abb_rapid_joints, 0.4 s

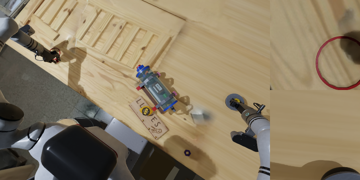R joints 40 65 -122 -54 -92 -49 -10, 515 -407 62, 51 7 -86, -14 99 0, 30. L joints -11 -58 101 50 96 80 147, 218 573 15, 0 -2 -100, 89 -46 1, 28. Camera 228 -95 763, 11 19 -97, 54 -84 -10
T_ROB_R: MoveAbsJ [40.2,65.3,-122.1,-53.5,-91.9,-49.5,-10.4], vmax, fine, tool0;
T_ROB_R: g_MoveTo 29.6;
T_ROB_L: MoveAbsJ [-10.5,-57.8,101.1,49.6,95.9,80.2,146.9], vmax, fine, tool0;
T_ROB_L: g_MoveTo 27.7;

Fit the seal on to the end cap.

T_ROB_R: g_MoveTo 0.0;
T_ROB_L: MoveAbsJ [-10.6,-58.2,101.3,49.4,96.2,79.9,146.9], vmax, fine, tool0;
T_ROB_L: g_MoveTo 25.5;
